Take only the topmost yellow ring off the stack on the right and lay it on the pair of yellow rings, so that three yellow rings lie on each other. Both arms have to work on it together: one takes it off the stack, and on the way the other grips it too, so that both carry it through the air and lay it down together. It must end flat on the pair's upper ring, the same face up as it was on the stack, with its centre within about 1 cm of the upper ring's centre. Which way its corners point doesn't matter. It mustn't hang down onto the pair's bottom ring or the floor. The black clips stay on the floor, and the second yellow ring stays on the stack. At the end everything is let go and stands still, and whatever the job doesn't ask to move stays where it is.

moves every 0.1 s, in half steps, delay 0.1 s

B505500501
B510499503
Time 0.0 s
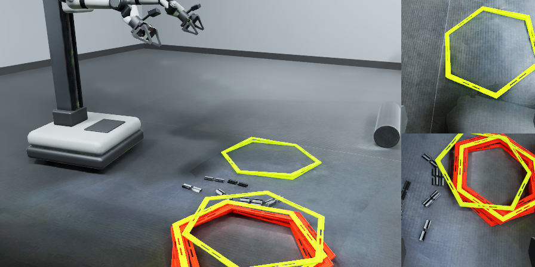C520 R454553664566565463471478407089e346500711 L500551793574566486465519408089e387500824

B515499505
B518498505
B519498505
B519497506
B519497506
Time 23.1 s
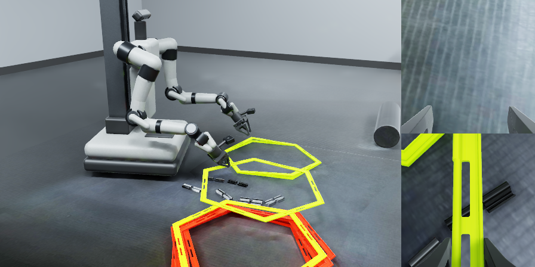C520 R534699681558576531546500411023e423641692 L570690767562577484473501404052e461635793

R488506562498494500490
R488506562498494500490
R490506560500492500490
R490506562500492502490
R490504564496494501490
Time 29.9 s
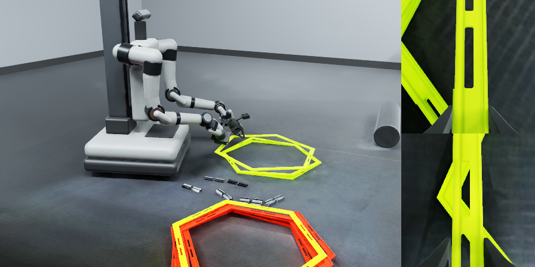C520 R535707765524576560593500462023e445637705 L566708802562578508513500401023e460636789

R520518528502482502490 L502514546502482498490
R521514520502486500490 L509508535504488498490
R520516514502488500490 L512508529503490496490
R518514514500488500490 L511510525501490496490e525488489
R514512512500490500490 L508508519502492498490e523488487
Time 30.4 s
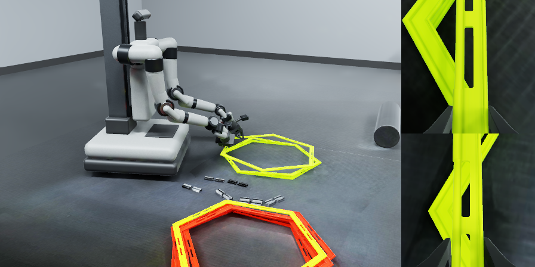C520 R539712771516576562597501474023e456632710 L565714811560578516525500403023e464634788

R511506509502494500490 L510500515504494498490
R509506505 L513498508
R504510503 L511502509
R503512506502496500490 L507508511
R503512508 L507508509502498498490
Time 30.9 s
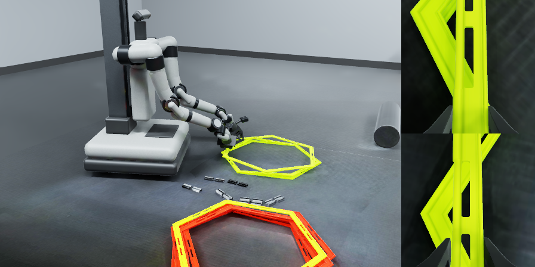C520 R540715772514576563597501477023e462628713 L565717813560578518529500404023e468632787

R505508507 L509504509
R505500505 L511496507e511492495
R504496503 L509492507e507498491
L507492507
L509492505
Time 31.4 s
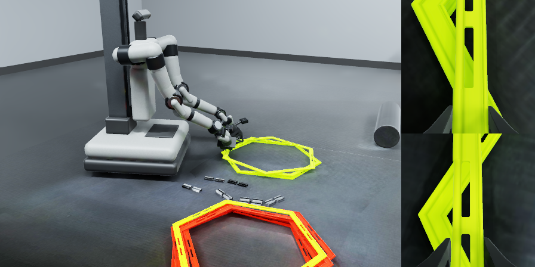C520 R540717772513576563598501478023e466626715 L565719814559578519529501404023e471630787

L507494509
L507494509
L509492507
L507492507
L507492507
L505494507
L505496507
L505496507
R496506502 L503500506
R496510502 L502506504502498500490
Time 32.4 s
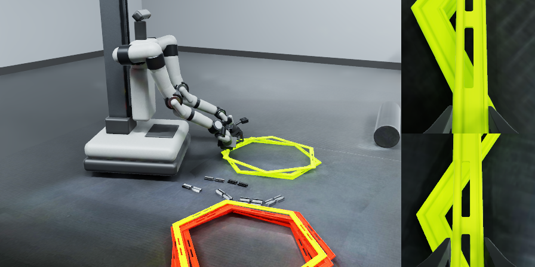C520 R541717772514576563598501478023e466625716 L565719814559578519529501404023e471630787

R501508504500500502490 L502508504502500502490
R505504507 L505502505
R505502507 L505500507
R501502504 L503502506
R499504504 L503500506
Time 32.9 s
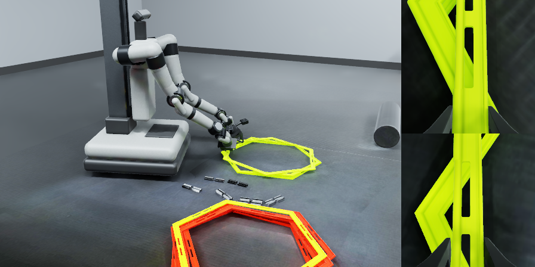C520 R541719772513576564598501478023e469623718 L565721814559579519529501404023e473628788

R498504502 L501500506
R497502504 L501500506
R497504504 L501500506
R496504502 L503498506
R499502504 L503498506
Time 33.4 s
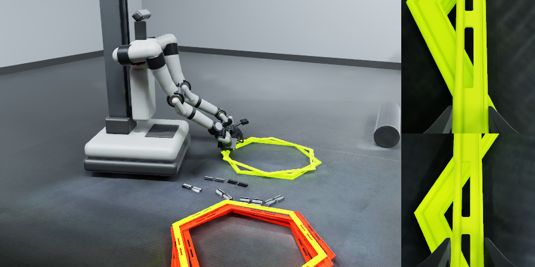C520 R541719772513576564598501478023e469623718 L566721814559579519529501404023e474628788

R498504502 L501500506
R499504504 L501500506
R497504504 L501500506
R497504504 L501500506
R496504502 L500500504
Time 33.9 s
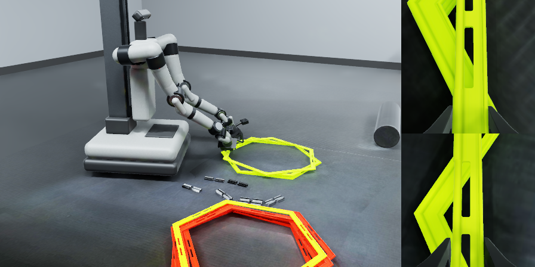C520 R541719772513576564598501478023e469623718 L566721814559579519529501404023e474628788

R496504502 L500500504
R496504500500500502523 L502500504502500500522
R496504502500500502523 L502500504502500500522
R496504502500500502520 L500500504502498500520
R498506498 L502498500500498498504
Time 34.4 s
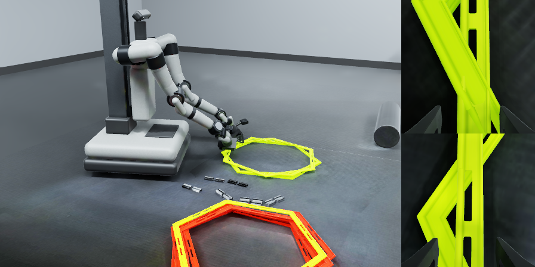C520 R541718773512575564598502480042e469623718 L565721815558579520530502404041e474627788

R496508497 L504498500
R496508497 L504498501
R498508496
R498492498 L502484500
R496478499 L504468500
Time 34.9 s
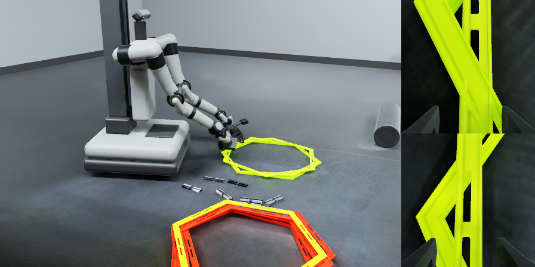C520 R540717774512575565598502480044e469623717 L565720815559578520530502405043e473628788

R504460481496504501500 L501450494
R510446467494506501500 L494444487
R501442474494504501500 L493436491
R498442482 L495434495
R494472487 L495464495
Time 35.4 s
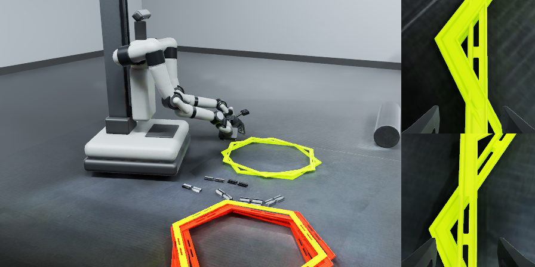C520 R542702774513575565598501480044e466624704 L566704816559578521531502405043e464634783

R495500489 L495494495
R491514493 L491510495
R491514495 L495508495
R492512497 L497506494
R494508499 L498504496
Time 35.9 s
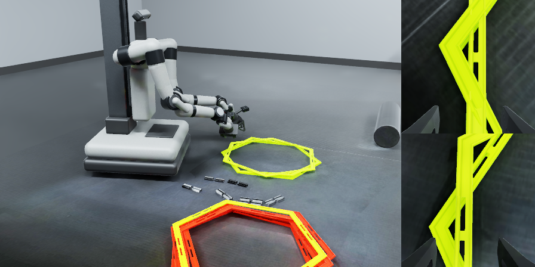C520 R542698773514575564598500480044e465624700 L566701816560577521531502405043e462635782

R494508499 L500502496
R494508499 L500502496
R494508499 L500502496
R494508497 L498504496
R496508499 L498502496
R496508499 L500502496
R498504500 L500504496
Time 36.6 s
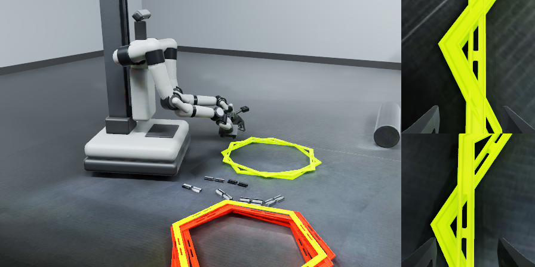C520 R542699773513576564598501479044e465624700 L566701815559578521531502405043e462635782

R498504502 L500502496
R498504502
R498504500
R498504500
R498504500
R498504502 L500502496
R498504500
R498504500
R498504500
R498504500
R498504502
R498504500
hold
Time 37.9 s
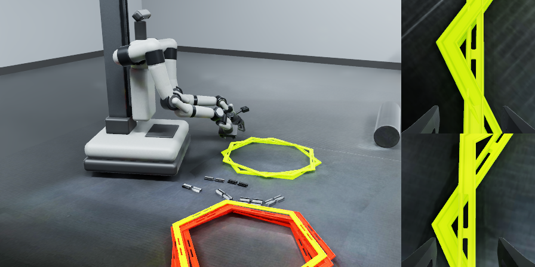C520 R542699773513576564598501479044e464624700 L566701815559578521530502405043e462635782

hold
hold
hold
hold
hold
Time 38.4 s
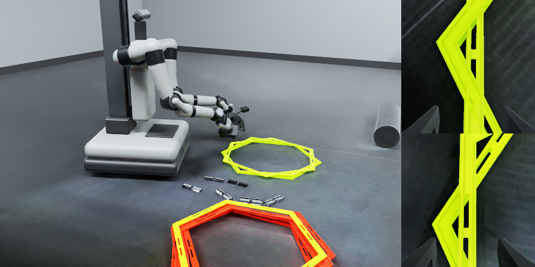C520 R541699773513576564598501479044e464624700 L566701815559578521530502405043e462635782

hold
hold
hold
hold
hold
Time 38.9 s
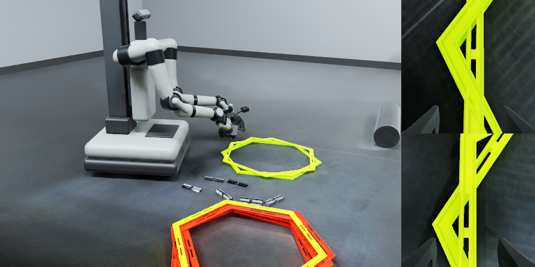C520 R541699773513576564598501479044e464624700 L566701815559578521530502405043e462635782

done
